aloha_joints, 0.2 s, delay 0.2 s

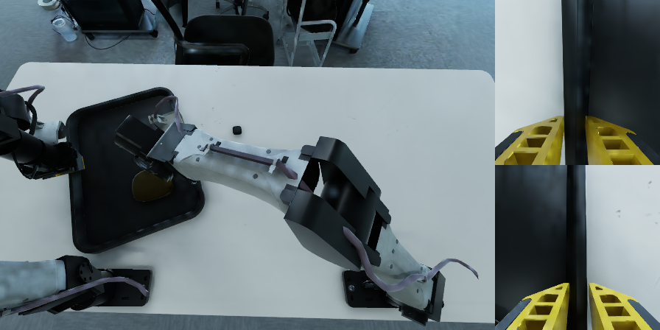R joints 63 141 117 -43 26 35, 316 158 40, 54 12 -83, 36 -93 10, 16. L joints 25 93 52 -38 -5 5, 268 451 38, 13 16 -98, 36 -93 -10, 17. Camera 60 0 548, 39 0 -92, 0 -100 0
[0.432, 1.626, 0.906, -0.669, -0.084, 0.086, 0.18, 1.105, 2.458, 2.037, -0.752, 0.448, 0.609, 0.17]

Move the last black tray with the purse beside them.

[0.434, 1.630, 0.901, -0.667, -0.091, 0.087, 0.44, 1.105, 2.466, 2.045, -0.759, 0.445, 0.610, 0.59]
